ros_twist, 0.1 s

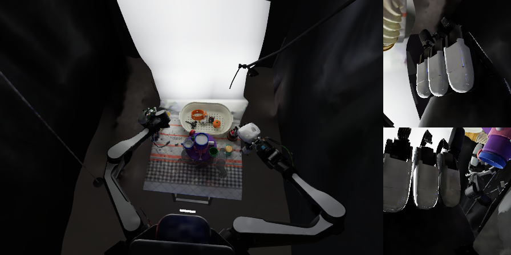R 434 -234 158, 0 56 -83, -91 -34 -23, 62, tips 33 116 73, 36 29 79, 22 74 7, 37 72 -7, 50 71 -23. L 583 200 65, 42 -40 -81, 32 91 -28, 78, tips 20 -123 81, 20 -19 83, 19 -76 9, 34 -74 0, 49 -77 -18. Camera -94 -8 1162, 52 1 -86, 4 -100 1

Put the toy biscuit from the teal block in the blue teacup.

right_twist: {linear: {x: 0.038, y: 0.071, z: -0.067}, angular: {x: -0.56, y: -0.34, z: 0.80}}
right_gripper: {position: 0.069}
right_thumb: {thumb_x: 0.000, thumb_y: 0.000, thumb_z: 0.000}
right_index: {index_x: 0.000, index_y: 0.000, index_z: 0.000}
right_middle: {middle_x: 0.000, middle_y: 0.000, middle_z: 0.000}
right_ring: {ring_x: 0.000, ring_y: 0.000, ring_z: 0.000}
right_little: {little_x: 0.000, little_y: 0.000, little_z: 0.000}
left_twist: {linear: {x: 0.000, y: 0.000, z: 0.000}, angular: {x: 0.00, y: 0.00, z: 0.00}}
left_gripper: {position: 0.075}
left_thumb: {thumb_x: 0.000, thumb_y: 0.000, thumb_z: 0.000}
left_index: {index_x: 0.000, index_y: 0.000, index_z: 0.000}
left_middle: {middle_x: 0.000, middle_y: 0.000, middle_z: 0.000}
left_ring: {ring_x: 0.000, ring_y: 0.000, ring_z: 0.000}
left_little: {little_x: 0.000, little_y: 0.000, little_z: 0.000}
